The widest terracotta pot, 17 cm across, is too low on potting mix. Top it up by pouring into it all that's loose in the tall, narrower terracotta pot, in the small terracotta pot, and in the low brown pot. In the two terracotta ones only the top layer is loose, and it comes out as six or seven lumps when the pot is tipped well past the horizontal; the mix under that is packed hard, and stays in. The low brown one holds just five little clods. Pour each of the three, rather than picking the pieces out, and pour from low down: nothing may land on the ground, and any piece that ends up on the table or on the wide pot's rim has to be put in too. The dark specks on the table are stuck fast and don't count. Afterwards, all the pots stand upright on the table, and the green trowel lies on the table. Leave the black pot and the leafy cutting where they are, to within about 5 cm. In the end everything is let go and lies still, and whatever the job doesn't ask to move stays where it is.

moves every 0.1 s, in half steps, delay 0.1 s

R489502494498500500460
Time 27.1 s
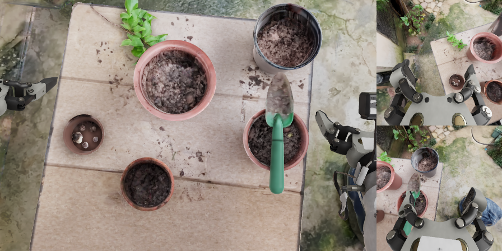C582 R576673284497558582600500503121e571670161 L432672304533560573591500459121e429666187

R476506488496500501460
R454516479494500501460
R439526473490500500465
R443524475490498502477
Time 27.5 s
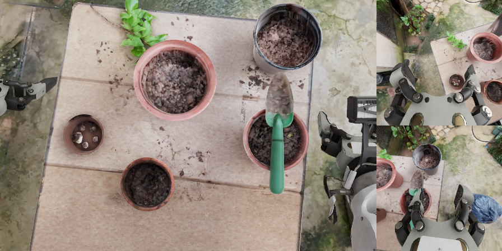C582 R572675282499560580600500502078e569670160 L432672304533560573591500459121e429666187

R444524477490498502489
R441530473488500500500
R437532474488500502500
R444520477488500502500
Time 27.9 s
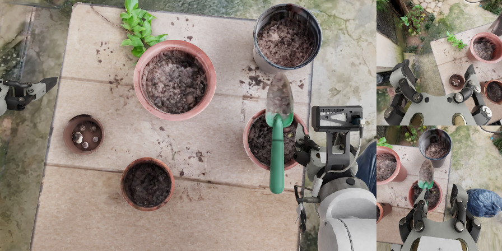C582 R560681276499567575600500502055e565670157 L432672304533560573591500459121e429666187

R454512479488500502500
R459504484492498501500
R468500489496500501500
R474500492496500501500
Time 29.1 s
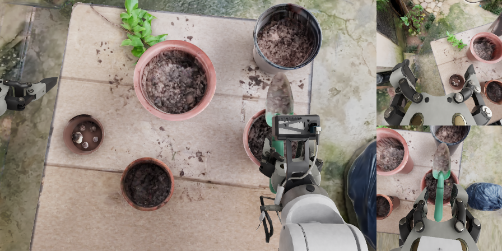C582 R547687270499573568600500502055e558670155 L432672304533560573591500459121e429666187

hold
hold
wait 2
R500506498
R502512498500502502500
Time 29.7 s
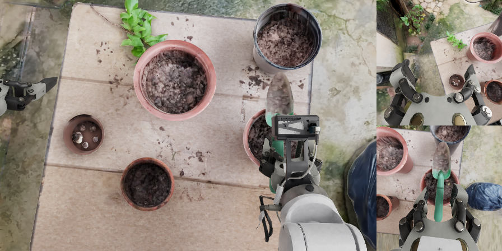C582 R548687270499573568600500501055e557670155 L432672304533560573591500459121e429666187

R502526498
R502534498
R501534496
R503530495
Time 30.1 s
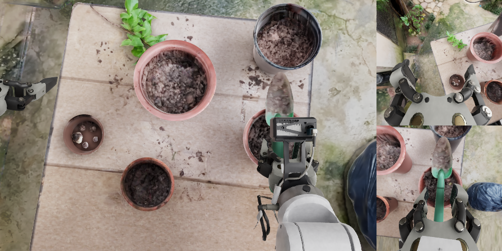C582 R547692270499573568600501501055e557669153 L432672304533560573591500459121e429666187

R504522497
R502514498
R502506500498502498460
R502506498498502498460
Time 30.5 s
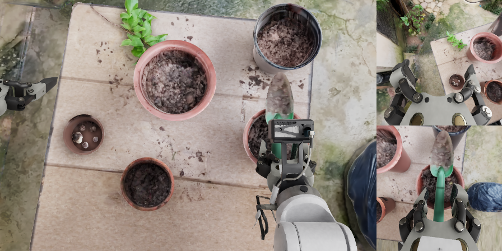C582 R548695270499573569600501501055e558669151 L432672304533560573591500459121e429666187

R498504498498500500460
R498500500500500500476
R500500500500500500477
R500500500500500500477
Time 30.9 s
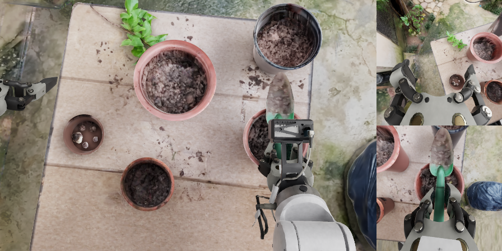C582 R548696270500573568600501500023e557669152 L432672304533560573591500459121e429666187

hold
R500488500
R500476500
R500466502
R499464504
R499476504
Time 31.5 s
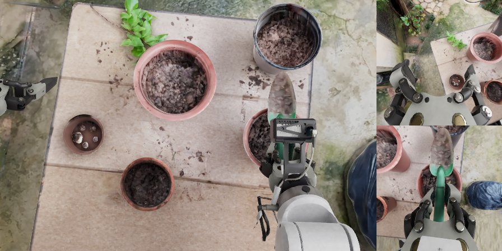C582 R548692269500574567600501500023e557669153 L432672304533560573591500459121e429666187

R498488502
hold
hold
hold
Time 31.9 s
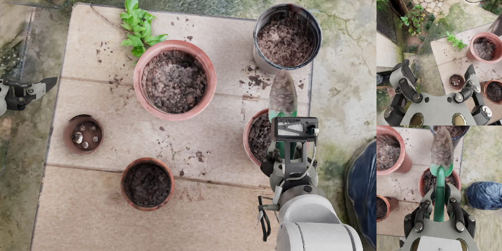C582 R548690270500574568600501500023e557669154 L432672304533560573591500459121e429666187

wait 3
R488494500
R476486500500496500490
R450488494500492502490
R437494486502490500490
R430502479500490500490
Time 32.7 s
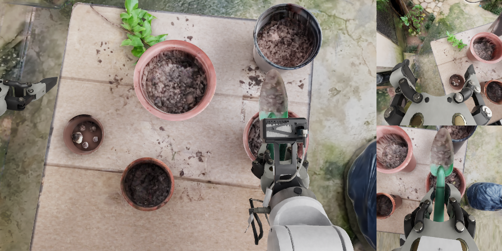C582 R541688269498574568600500503023e556669153 L432672304533560573591500459121e429666187

R436508468500488502490
R442514456500486502490
R447518448498486500490e496484448
R466514465498492500490e490488465
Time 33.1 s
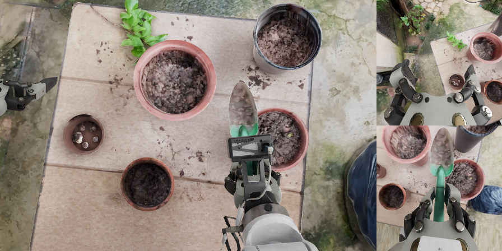C582 R529690262491573567599500512023e555668148 L432672304533560573591500459121e429666187

R476526465500492500490
R479540459502488500490
R477556443498486500490
R488538461496492499490
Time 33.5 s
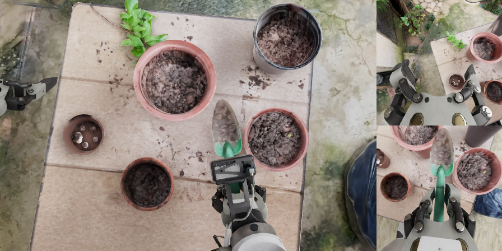C582 R524694256487573568598501518023e556665140 L432672304533560573591500459121e429666187

R496546472498494498490
R499558478500492500490
R503580467498490498490
R505552479497494496490
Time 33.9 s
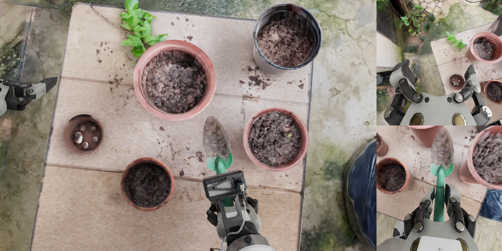C582 R521705249482573566597502525023e561662134 L432672304533560573591500459121e429666187

R506548487
R503546495500498500490
R505550495
R507540495
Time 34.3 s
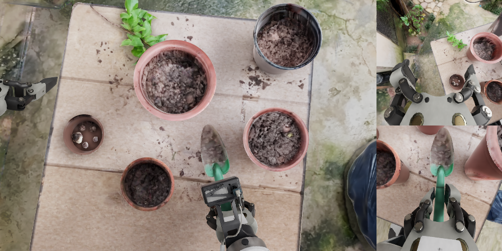C582 R521714246481573565596501527023e563661132 L432672304533560573591500459121e429666187

R506532497500498498490
R504526497
R504520501
R505516503
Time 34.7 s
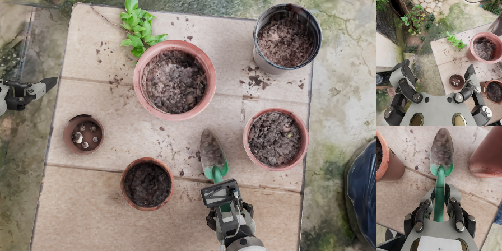C582 R522720245480574565596501528023e564661132 L432672304533560573591500459121e429666187

R505516503
R504516501
R504516501
R505510503
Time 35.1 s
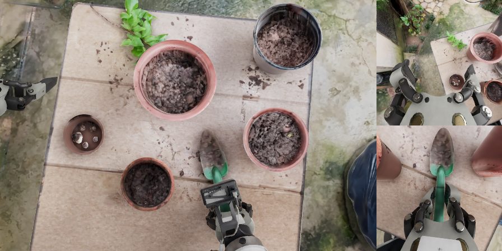C582 R522723245480574565596501529023e564662133 L432672304533560573591500459121e429666187

R505504503
R503500506
R503500504
R503500504
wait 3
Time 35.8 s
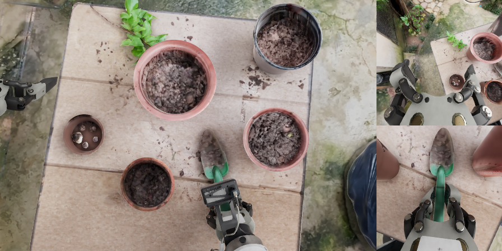C582 R522724246481574565596500528023e564662133 L432672304533560573591500459121e429666187

hold
R500500500500500500532
R500500500500500500532
R500486500500500500527
R500472500500500500508
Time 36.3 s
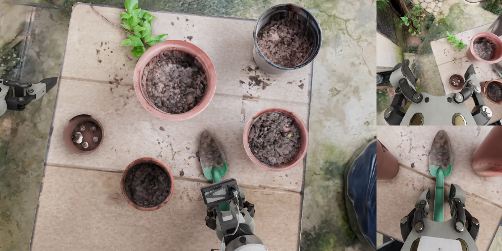C582 R522724246481574565596500528050e564662133 L432672304533560573591500459121e429666187

R504448499505502503500
R505434495509502505500
R518456497517508507500
R526484500524512512500
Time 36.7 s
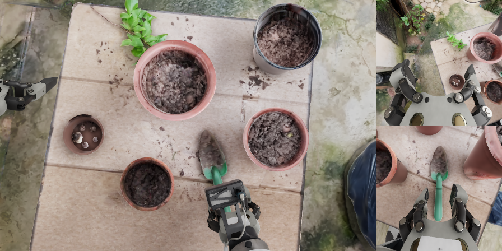C582 R523713247480569570597502526054e565660130 L432672304533560573591500459121e429666187

R532504499524512512540
R533508503526514510540
R535504505526514508540
R535504503526514508535
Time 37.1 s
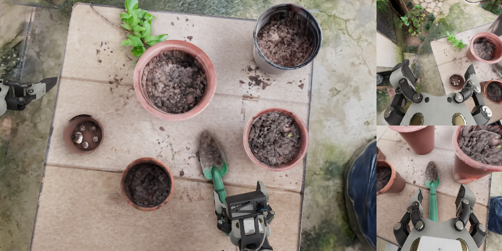C582 R529711249482550584598506517091e566656125 L432672304533560573591500459121e429666187

R537500504528516510523
R539504502526516510510
R540504500526516508500
R542504495525516506500
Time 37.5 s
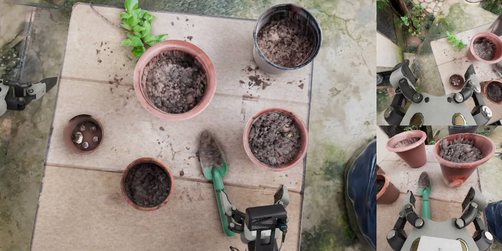C582 R536709251488532594599510509119e566655123 L432672304533560573591500459121e429666187

R525506494515508504500
R522510497511506502500
R525506502515508504500
R524510500512508502500
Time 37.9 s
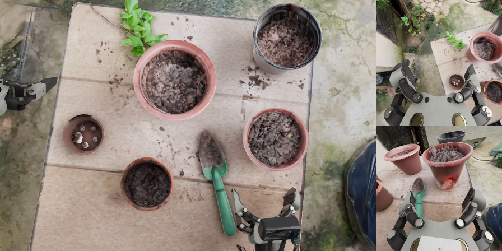C582 R543709251496517599599513502119e564656124 L432672304533560573591500459121e429666187

R518508501509506503500
R510504500
R503502508
R500502512
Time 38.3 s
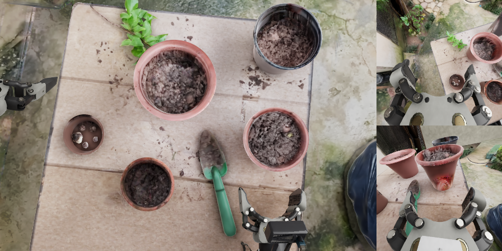C582 R546710251499511599599514499119e563657126 L432672304533560573591500459121e429666187

R500504514
R500504514
R500504512
R499502508
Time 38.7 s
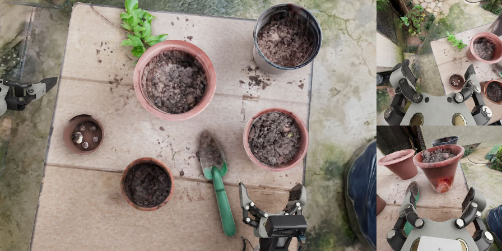C582 R547711254499511599599514499119e563658127 L432672304533560573591500459121e429666187

hold
hold
hold
hold
L501512492500500498460
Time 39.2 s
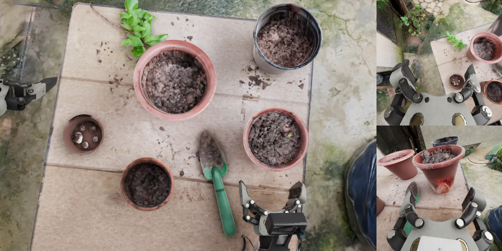C582 R547711255499511599599514499119e562659128 L432672304533560573591500459121e429666187

L501524484497500496460
L504546471495498493460
L505560465494498491460
L505560467493500493460e501498457
